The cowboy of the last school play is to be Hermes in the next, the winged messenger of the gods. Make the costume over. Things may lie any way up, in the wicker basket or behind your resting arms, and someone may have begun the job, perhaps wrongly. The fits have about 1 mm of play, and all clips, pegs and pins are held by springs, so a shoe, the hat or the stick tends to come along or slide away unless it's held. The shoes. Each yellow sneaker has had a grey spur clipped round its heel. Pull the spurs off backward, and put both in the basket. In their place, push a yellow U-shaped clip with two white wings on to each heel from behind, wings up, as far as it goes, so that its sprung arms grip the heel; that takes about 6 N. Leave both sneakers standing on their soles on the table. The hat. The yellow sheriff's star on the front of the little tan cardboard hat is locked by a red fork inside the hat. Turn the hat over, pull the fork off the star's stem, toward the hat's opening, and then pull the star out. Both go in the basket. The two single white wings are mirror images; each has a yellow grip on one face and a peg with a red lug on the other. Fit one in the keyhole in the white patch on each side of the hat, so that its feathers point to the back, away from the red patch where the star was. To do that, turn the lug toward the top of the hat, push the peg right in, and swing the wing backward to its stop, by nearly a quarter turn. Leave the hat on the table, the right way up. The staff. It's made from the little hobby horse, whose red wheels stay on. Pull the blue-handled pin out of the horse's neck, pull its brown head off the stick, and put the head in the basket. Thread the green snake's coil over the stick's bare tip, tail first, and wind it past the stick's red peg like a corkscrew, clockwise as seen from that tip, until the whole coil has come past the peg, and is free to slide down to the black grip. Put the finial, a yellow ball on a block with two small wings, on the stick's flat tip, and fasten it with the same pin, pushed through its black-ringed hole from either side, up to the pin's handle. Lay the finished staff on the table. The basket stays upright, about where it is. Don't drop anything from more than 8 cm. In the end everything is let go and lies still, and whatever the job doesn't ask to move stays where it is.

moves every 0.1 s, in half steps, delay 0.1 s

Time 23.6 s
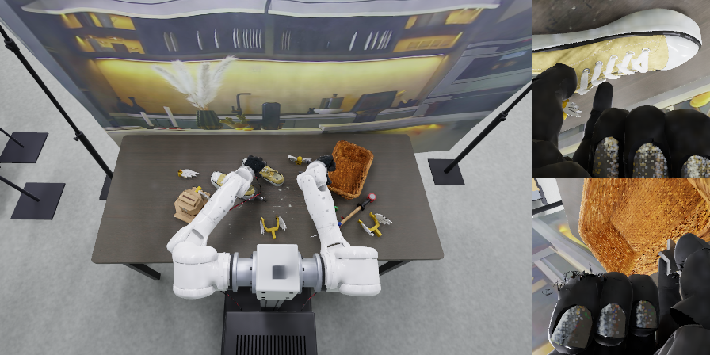C562 R576798414514599494454501411007e575775311 L501813423541591496507501600025e434767320

R562462531497498490496 L498490453507524500500
R540472521499498494496 L500494468504514500500
R540476521499498494496 L500494468504514500500
R549474524498498492496 L502490460506522499500
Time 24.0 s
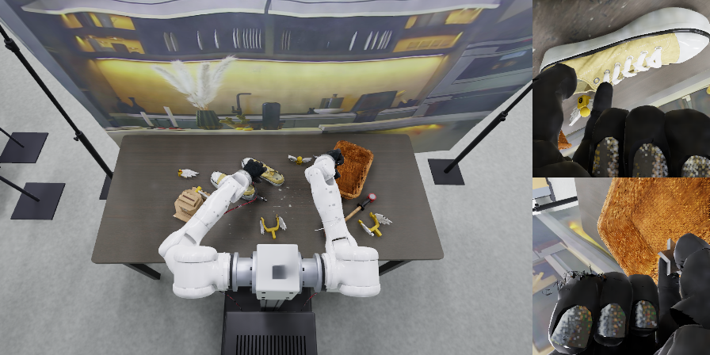C562 R586793419520598492456501410007e579772316 L501811415540591495520497598025e427766316

R565464531498498489496 L500492453507526500500
R540476521499498494496 L499496470504514500500
R541480522499500494496 L500496468504514500500
R550478526498498492496 L502494460506522499500
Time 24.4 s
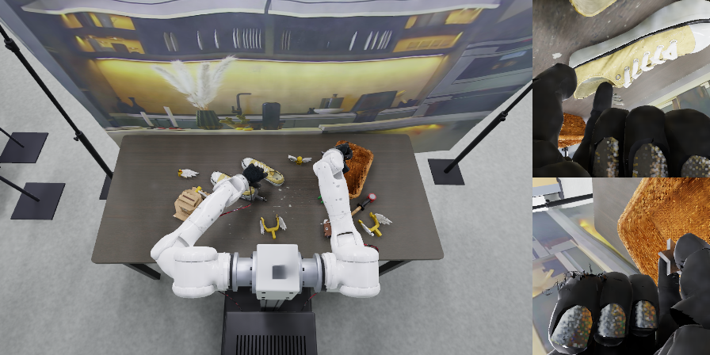C562 R596789423525596490457502410007e583770320 L501810408539592493534493594025e422764312

R567472530498498489496 L498494453507524500500
R543480521499498494496 L498496469503514501500
R543488521499498494496 L500498468503516501500
R554492529498496492496 L502498460506522499500
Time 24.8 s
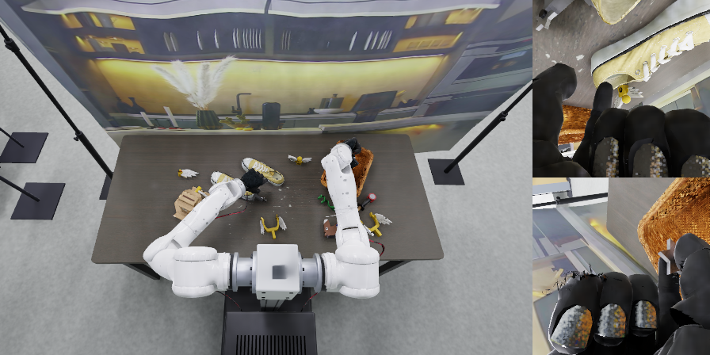C562 R606785427531594488458502409007e588766324 L501809401538592491547489588025e416762310

R569490531496498489496 L498500453507524500500
R542492520498498492496 L498502469504514500500
R532516516499498494496 L501500469504516500500
R534542519499498494496 L501502458507524500500
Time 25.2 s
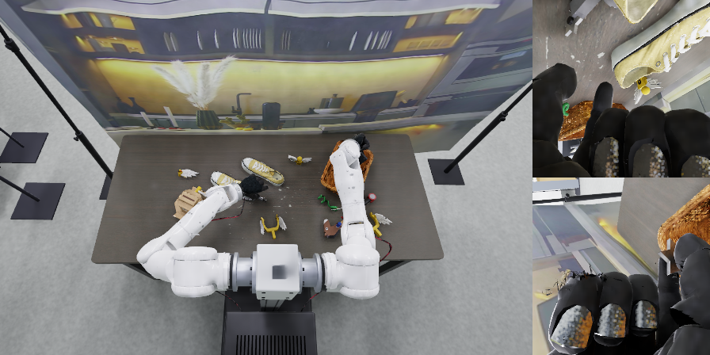C562 R616785432536592487460503408007e592763327 L501808394537592490558485580025e412760307

R543550519496500493496 L499504452507524500500
R529558513 L497506448507526500500
R517564509500498496496 L500506444507528500500
R509562504 L499508454505524501500
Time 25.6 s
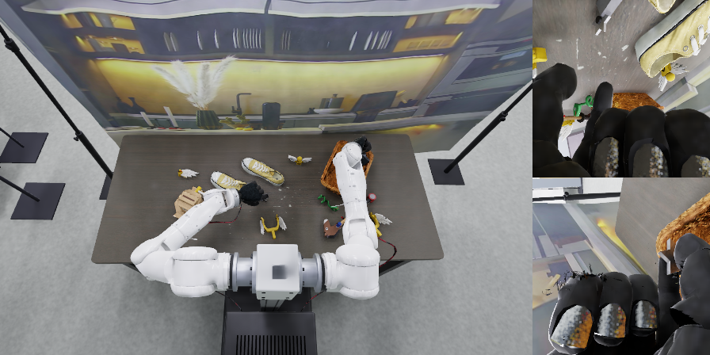C562 R623796435540591486461503408007e593761328 L501809384535593489572481567025e409757306

R503564501 L499508452507524500500
R498568501 L499508447509528499500
R496560500 L499510452504524500500
R497552499 L499512452504526500500
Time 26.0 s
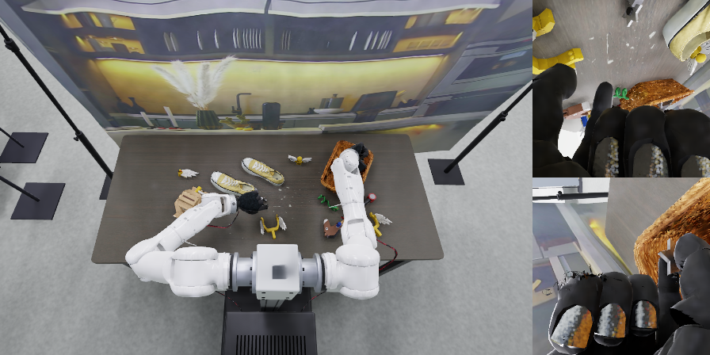C562 R624809435541590486462503408007e592762328 L500811374532594488583478551025e406754305

R498546501 L498510450509528499500
R499534503 L498510457507522500500
R498514504500500500527 L499506463504518500500
R496500505500500500527 L500504468504516500500
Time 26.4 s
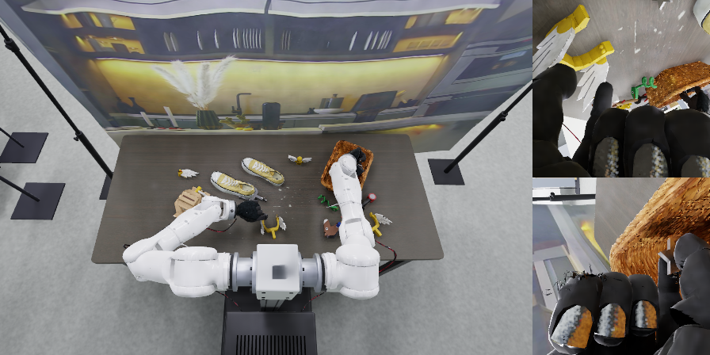C562 R624817435540590485461502408010e590762329 L500813365530595487591476535025e404752305

R496496505502500499518 L500504472503514501500
R498498504 L501502478503512501500
R498498504 L502502483504510500500
R497498502 L500502484502508499500
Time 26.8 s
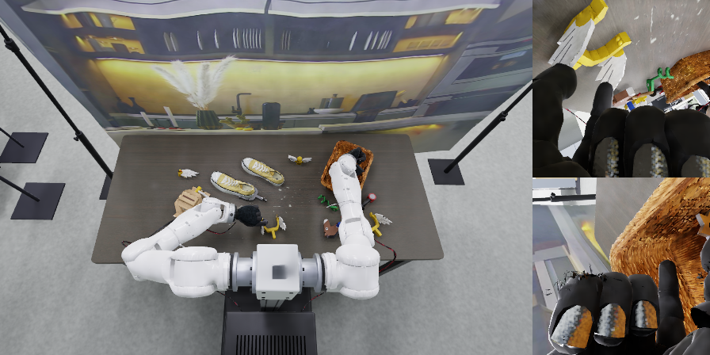C562 R624817435541590485461503408029e590762329 L500814360528595487594476525025e403751305

R499498503 L500500488502506499500
R504496500 L500500496
R510494497
R510496497
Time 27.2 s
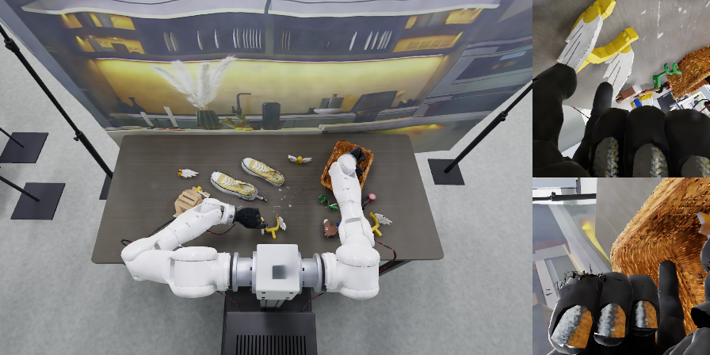C562 R624817435541590486461503408029e590762329 L500814358528595487595476522025e403751305

R507500496
hold
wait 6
L505518497
L510534497497500499500
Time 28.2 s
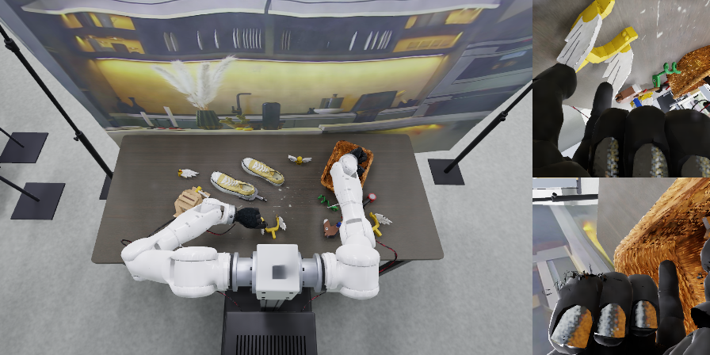C562 R625816435541590486461503408029e591762328 L500815358528595487594475521025e403751305

L510532494
L507526496
L507524496
L507524496
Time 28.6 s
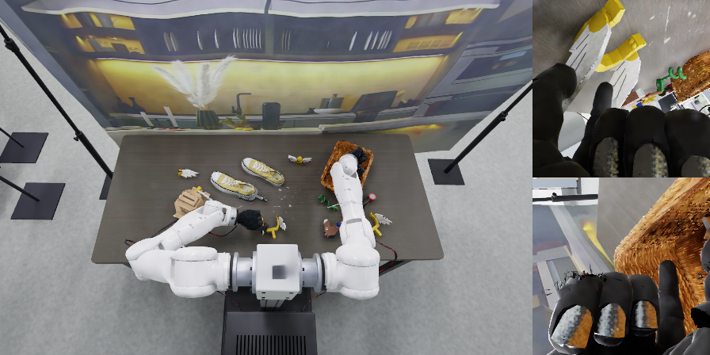C562 R625816435541590486461503408029e591762328 L502820357528595486594475522025e406754306

L507518496
L505516497
L504516495
L504510491500500500484
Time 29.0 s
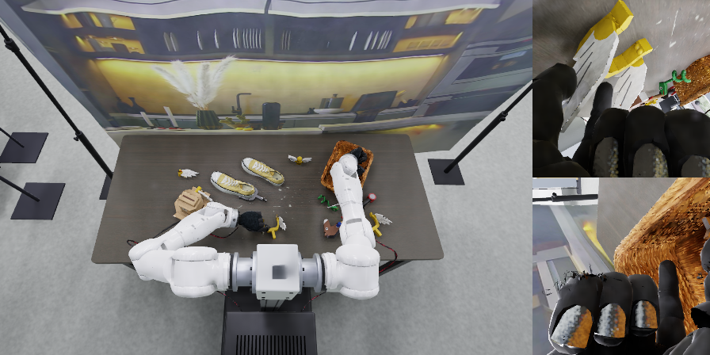C562 R625816435541590486461503408029e591762328 L503823357528595486594475522025e407755306

L505502485500500500484
L505500488500500500494
L501500495497500499490
L499502498498500501489
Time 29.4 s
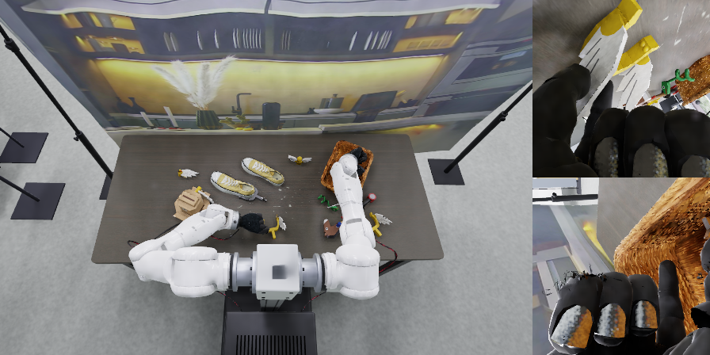C562 R625816435541590486461503408029e591762328 L504824355528595486594475521008e407755305

hold
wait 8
R500454500 L504466502499498498499
R500410500 L506432506
R498396504503500501500 L525436527499490491499
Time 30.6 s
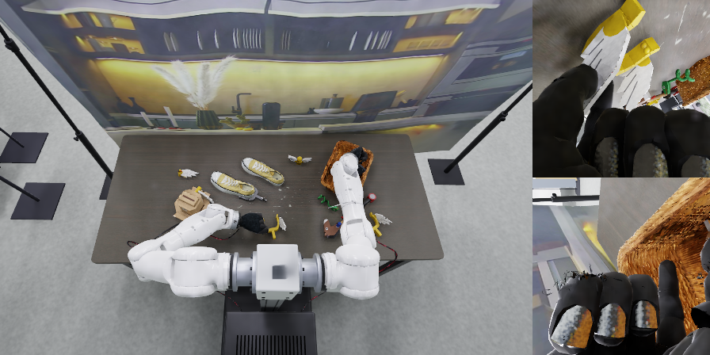C562 R625811434541590485461502408029e592762328 L504821355528595485594476523004e407755305

R490414499504500502500 L540462544496482486499
R491426496 L546478547494480485499
R469456483510502508494 L544486548493480488499
R448482470516502516494 L545488550492480486499
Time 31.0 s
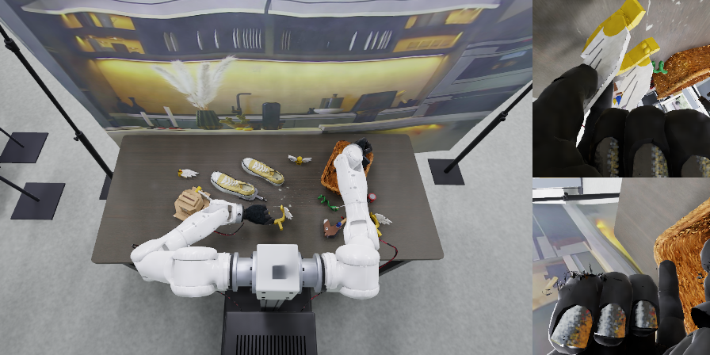C562 R623795433539591487461503408029e594763326 L511813362537592485589470534004e409758305

R435502460516502519500 L545488550494480485499
R438504458516504519500 L546490552494478485499
R437506460516504519500 L545490550492478486499
R437508460516504519500 L545490550492480486499
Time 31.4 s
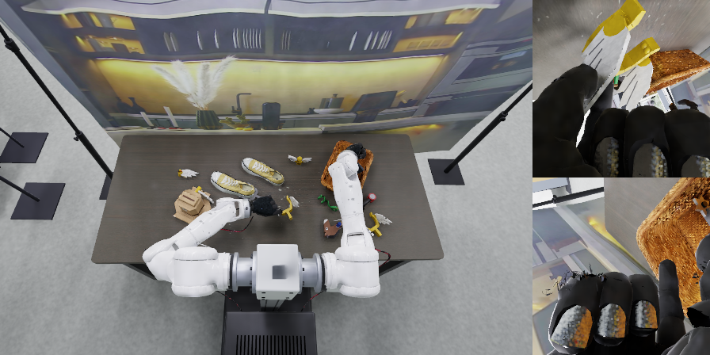C562 R611794426527596497458509410026e591769317 L521812372547587486580464548004e417763307

R460506475509502511500 L528492532495488491499
R461506474509502511500 L526492533495486491499
R449506468515504517500 L535490544494482490499
R435510460516502519500 L547488549494480485499
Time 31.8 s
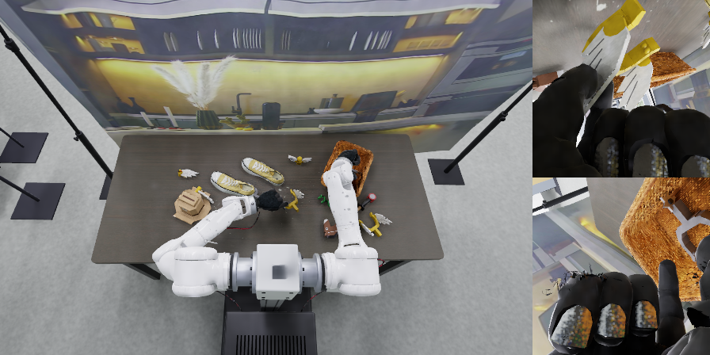C562 R602795420517598505455513411026e588773309 L528811379554583487572462558004e424767309

R460506475509500511500 L528492532497486490499
R461506477509502511500 L526492533496486493499
R448506470515504517500 L535490544494482490499
R435512460516502519500e480512442 L548486551494480485499
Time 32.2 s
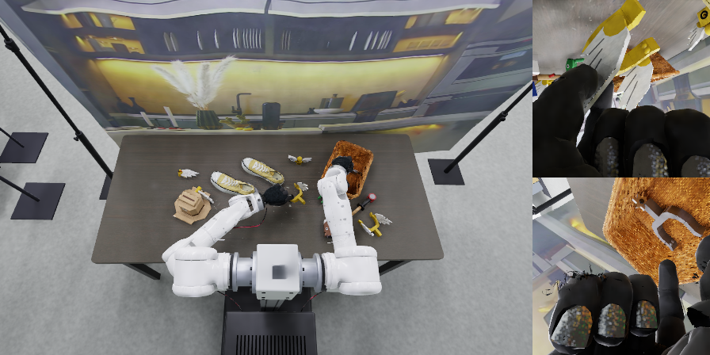C562 R592796415507599514452516414026e584776300 L535809386561578490562460567004e432771310

R459508473509500511500e492506463 L526492533497486490499
R457506474509500511500 L526492533495486491499
R447504469514504515500 L534490545493482488499
R438510462512502516500 L543486546492482486499
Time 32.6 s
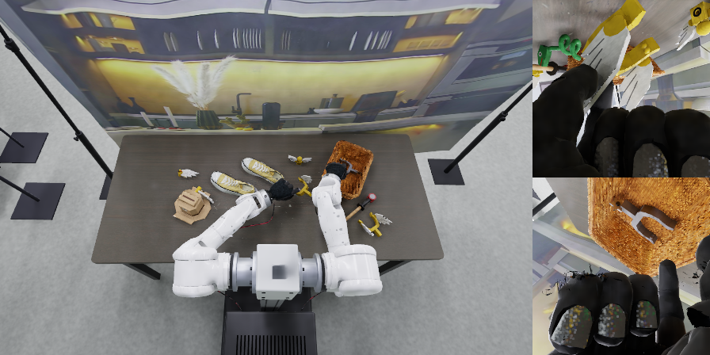C562 R582797409497597523449519416026e580778291 L542808393568573493552459575004e440773311

R459508473509502511500 L526492533495486491499
R466506478508502509500 L509496516500494496499
R467504480508502509500 L498498508
R467506480507500508500 L497496506
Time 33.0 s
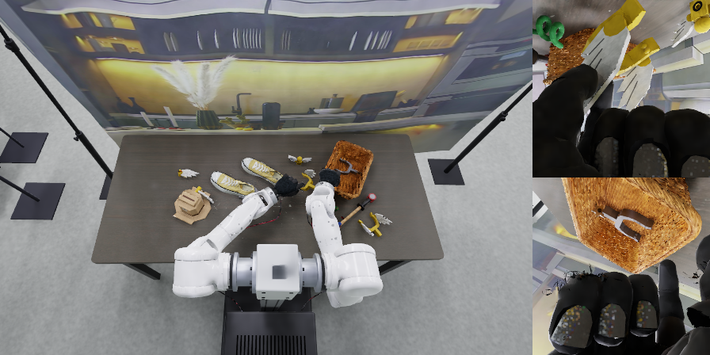C562 R574798403489595530446520418026e576778283 L547807398572570496544459580004e447774313

R475504485506500506500 L499496505
R479504487504500507500 L499496505
R482502490503502505500 L500496504
R483502491503502505500 L499496503
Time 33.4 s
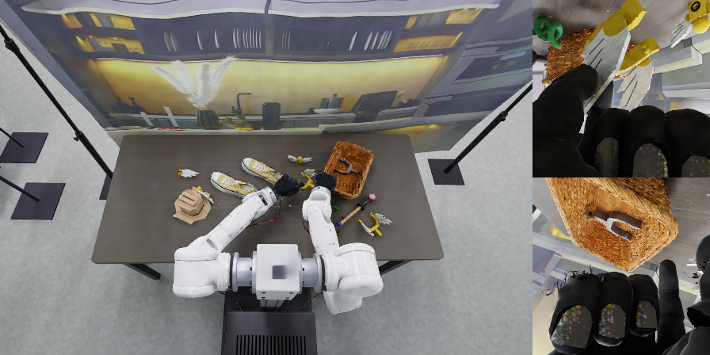C562 R570799401485593534445521419026e574778279 L547807398572570496544459580004e447774313

R484502493
R486502492502500503500
R486502492505500504500
R490500494
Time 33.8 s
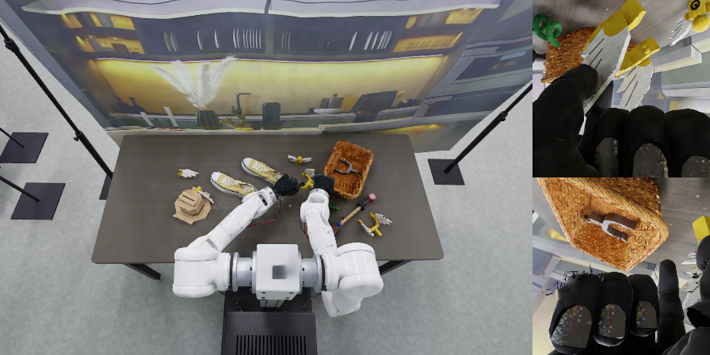C562 R567799399483592536444521420026e573778277 L547807399572569496544459580004e447774313

R494502497
hold
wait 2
R494520506500502500500
R493536511503504501500
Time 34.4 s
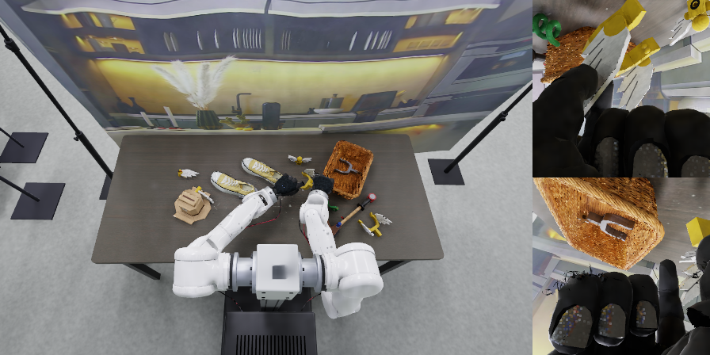C562 R566800399482591537444521420026e572778276 L547807399572569496544459580004e447774313

R493532509
R493528509
R493524511
R494524510
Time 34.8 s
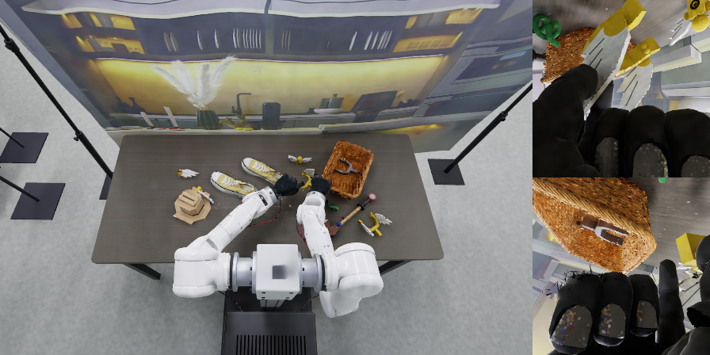C562 R565806401483591538442522421026e571778277 L547807399572569496544459580004e447774313

R497514506
R497512506
R497512506
R498508504
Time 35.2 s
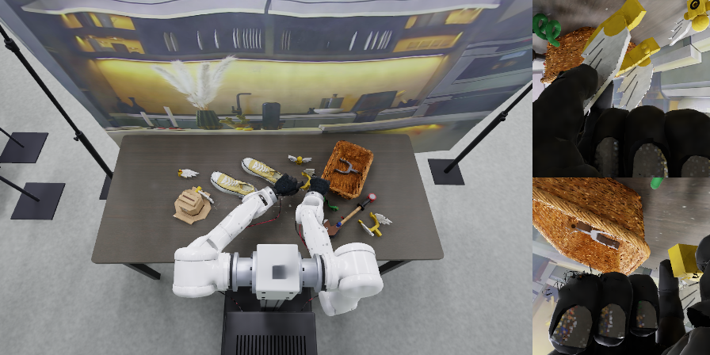C562 R564809402483591538443522421026e570778278 L547807399572569496544459580004e447774313

R494500506500502500494
R490494511500502500494
R488494512
R495496507500500500483
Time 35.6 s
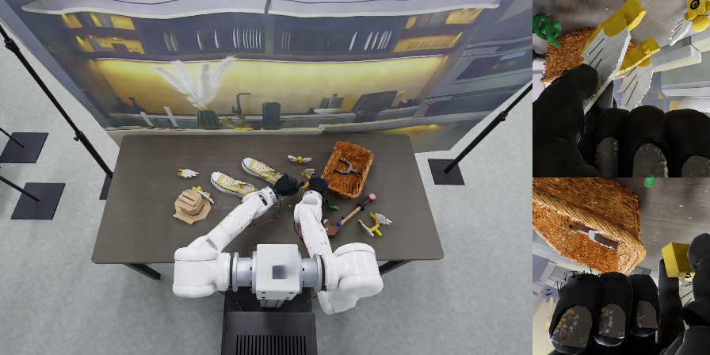C562 R563809403483591538442522422019e569778279 L547807399572569496544459580004e447774313

R499500503500500500482
R500500500500500500494
R500500500500500500494
R501500502500500500494
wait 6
L502500499500500500526
L502500499500500500526
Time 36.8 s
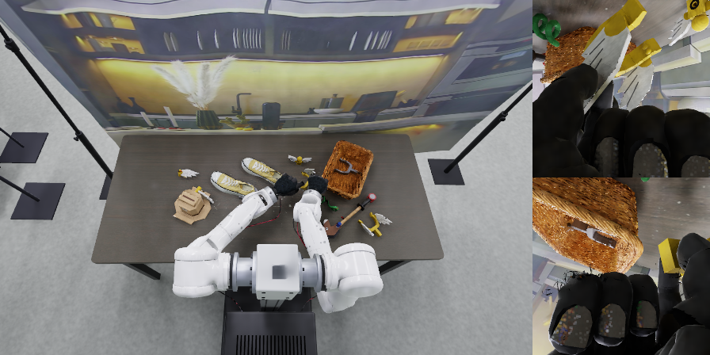C562 R562809404483591538442522422009e569779280 L547807399572569497544459580006e447774313

L502500499500500500516
hold
hold
hold
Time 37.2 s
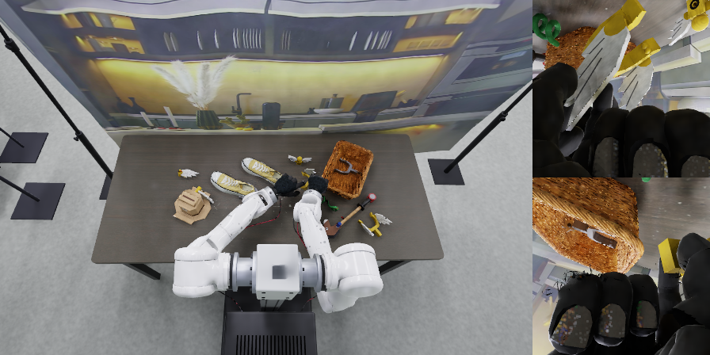C562 R563809404483591538442522422009e569779280 L547807399572569497544459580024e446774313

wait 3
L478480502
L455458503
L464468505
R490510503502496511494 L464476514499494505500
R482522506502492522494 L449476520495490512500
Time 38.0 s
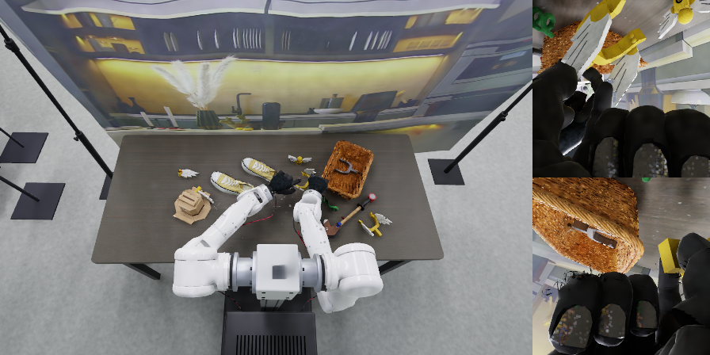C562 R562809404481590538442521421009e569779280 L541801399571570497544459580024e441773312

R489526502500494521494 L446468527497490511500
R489530502502494522494 L453484535496488516484
R480536505503492528494 L450498545492482526484
R491528501501496518494 L466494534496486516493
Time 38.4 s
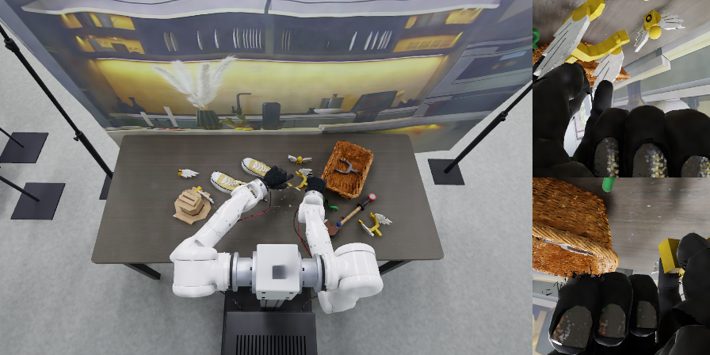C562 R557813406463584539444513418009e569778279 L531799405562578499541469586014e437772312

R491528501499496519494 L469494534496488514500
R480532505501492530494 L456508544493482523500
R490526503501494518494 L466500536496486516500
R491528505500496516494 L471504533495488515500
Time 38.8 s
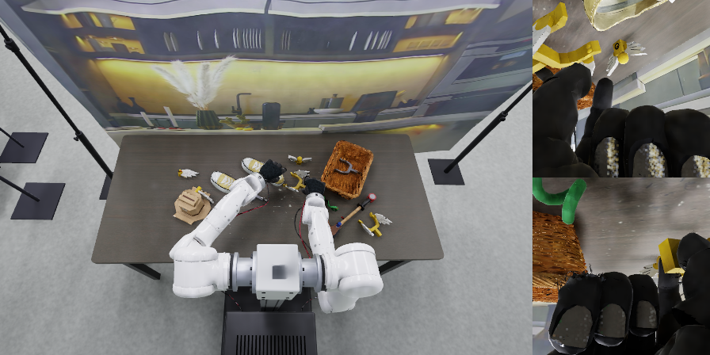C562 R554819406448576537447505415009e569778279 L523800412551586502535478591010e437771315

R477538509502492527494 L462518541492484521500
R487534505501496518494 L467512535496488516500
R491540505500500507494 L469516534496488516500
R483548510 L462530541494484522500
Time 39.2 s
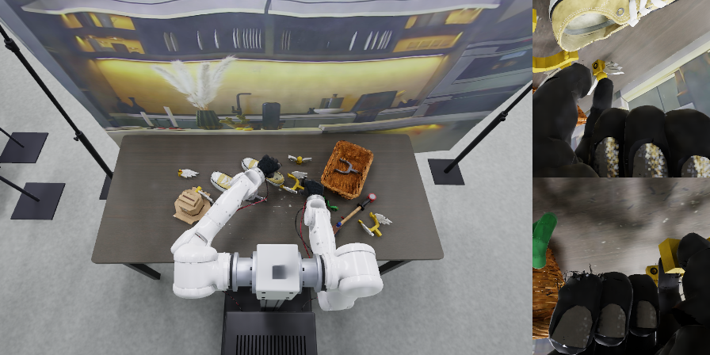C562 R551824408437568536450500414009e568779281 L516803419539592502529486595010e438769319

R485544506 L469526534494486517500
R491522501 L470530532494488517500
R496504500 L467534535495486519500
L468534533494486517500
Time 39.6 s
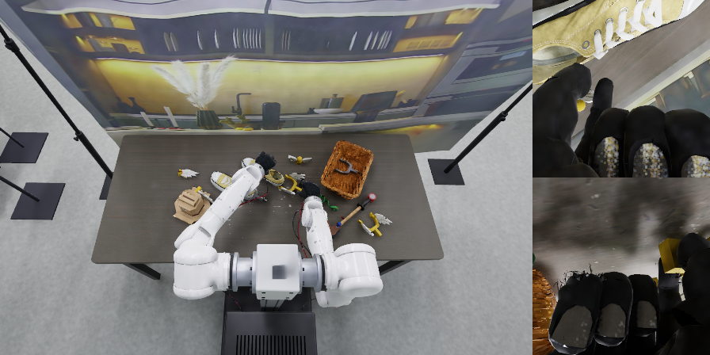C562 R549830409436568536450499414009e567779283 L509809426526597501520493598010e441768323

L483518519496494509500
L486514515498496508500
L484516516496494509500
L484518516496492509500
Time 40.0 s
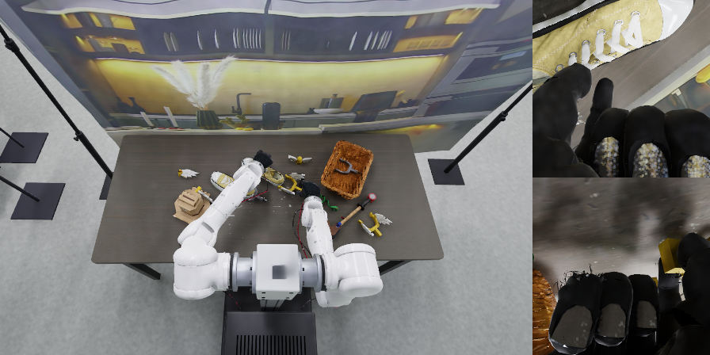C562 R549830409436568536450499414009e567779283 L505814430518598500514498599010e444766327

L486514515498494508500
L491512512499496505500
L492510510499496505500
L492508510499496505500
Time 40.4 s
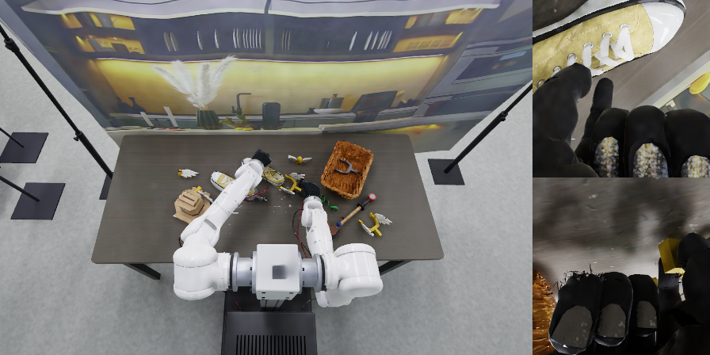C562 R549830409436568536450499414009e567779283 L503817432513599499510500599010e446765329

L492508510
L492508510498498504500
L492506507
L498502504
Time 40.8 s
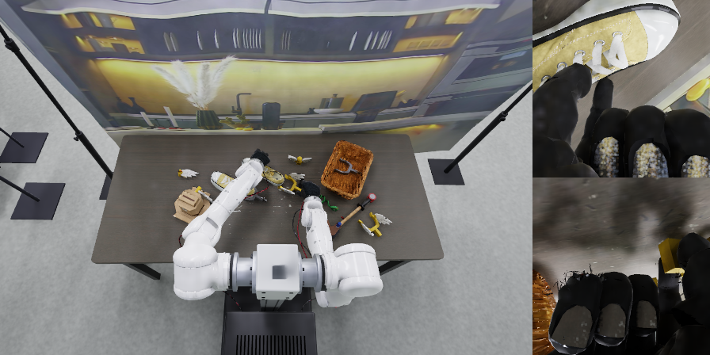C562 R549830409436568536450499414009e567779283 L501818434511599498508501600010e447764330

hold
hold
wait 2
R496504500 L500510500
R492506502498500501494 L500518500
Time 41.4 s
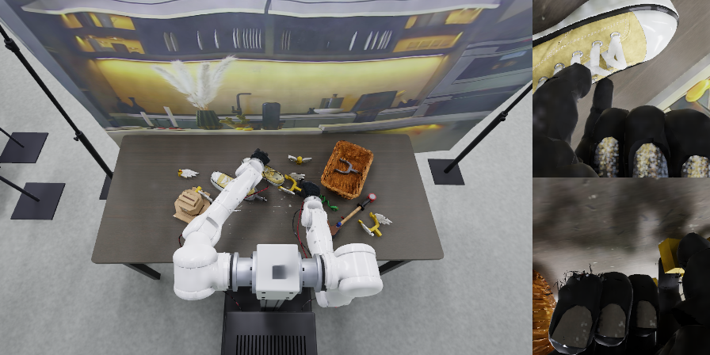C562 R548831409436568536450499414009e567779283 L501819434511599498508502600010e448764331

R492504502 L499520498
R493502504 L499518498
R493506504 L498516497
R493504504499500503494 L498516497
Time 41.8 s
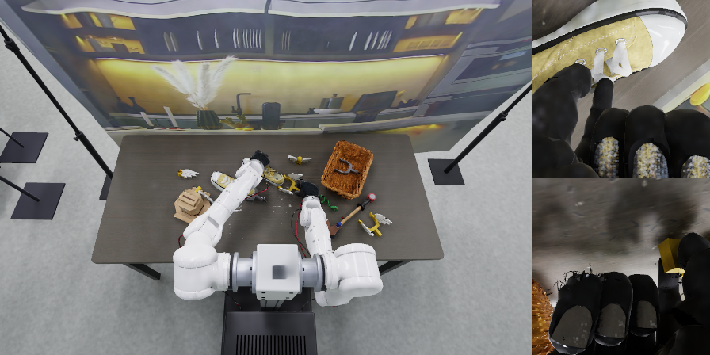C562 R547832410436568535450498413009e566779284 L501822434510599498509501600010e449764331

L500514496
L499518494
L498518492
L498516489
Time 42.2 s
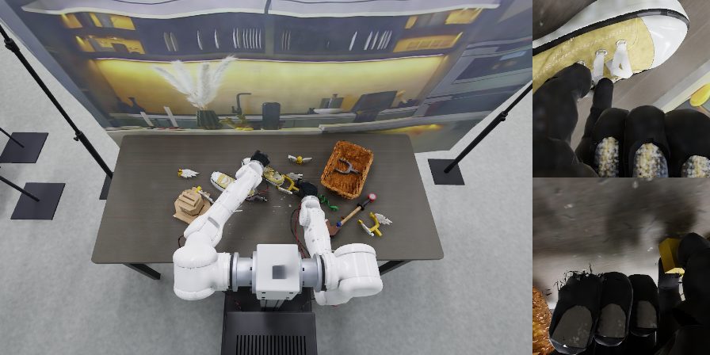C562 R546832410435567535450497413009e566779285 L501823435511599499508500600010e449765331

L498514489
L498514489
L498514489
L498514489
L498516489
L497516490
L497516490
L497518490
R498500501 L497518490
R497500502 L497518490
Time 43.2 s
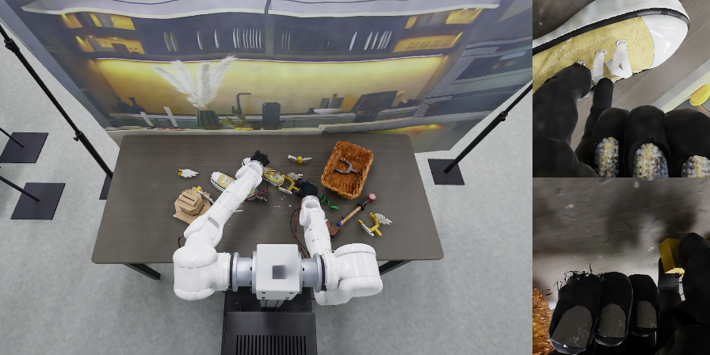C562 R546832410435567535450497413009e565779285 L501823435511599499508500600010e449765331

R493500504 L497516490
R488500507 L497516490
R488500507 L497516490
R486500508 L497516490
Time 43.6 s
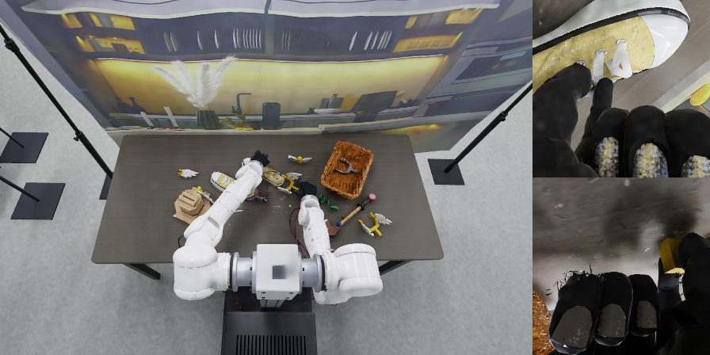C562 R545832411435567535450497414009e565779286 L501823435511599499509500600010e449765331

R486500508 L497516490
R485498506 L496516489
R485496506 L496516489
R482496508 L497516490
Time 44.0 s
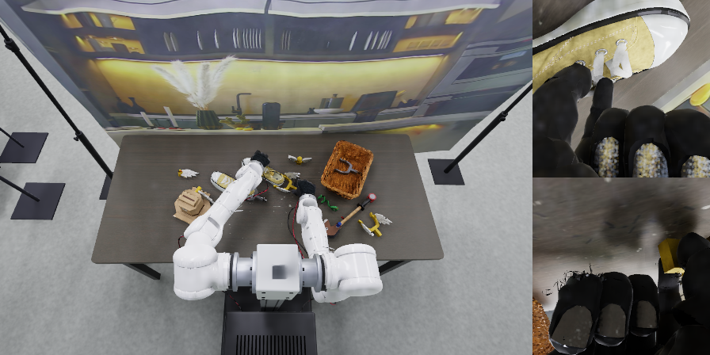C562 R543833412435567535449497414009e564779287 L501823435511599499509500600010e449765331

R482496508 L498516489
R482498508 L496518489
R482498508 L496518489
R482496508 L497516490
